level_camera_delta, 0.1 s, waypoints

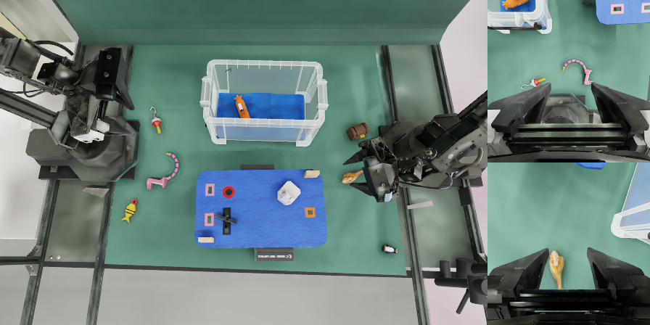R 269 771 211, -56 83 8, -30 -29 91, 52. L -246 560 273, 43 90 -1, -1 0 -100, 52. Camera 873, -1 95 30, 100 1 0

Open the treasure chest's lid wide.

R508499515507512495501 L500502501500500500501
